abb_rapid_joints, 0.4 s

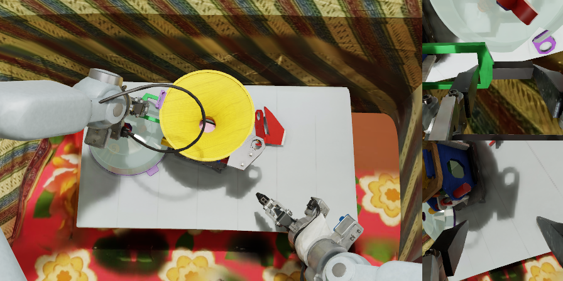R joints -5 23 -94 123 133 31 6, 315 -119 100, 55 47 -69, -33 -64 -69, 72. L joints -44 -59 122 -96 42 -11 22, 528 211 114, 33 -6 -94, 24 97 3, 54. Camera 117 -5 1316, 27 2 -96, 7 -100 0
T_ROB_R: MoveAbsJ [-4.7,23.0,-93.9,123.2,133.3,31.2,5.7], vmax, fine, tool0;
T_ROB_R: g_MoveTo 72.1;
T_ROB_L: MoveAbsJ [-44.4,-59.3,122.4,-95.5,41.5,-10.6,22.4], vmax, fine, tool0;
T_ROB_L: g_MoveTo 53.6;

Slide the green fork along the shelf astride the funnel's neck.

T_ROB_R: g_MoveTo 72.0;
T_ROB_L: MoveAbsJ [-44.3,-59.2,122.4,-95.5,41.6,-10.6,22.0], vmax, fine, tool0;
T_ROB_L: g_MoveTo 37.4;
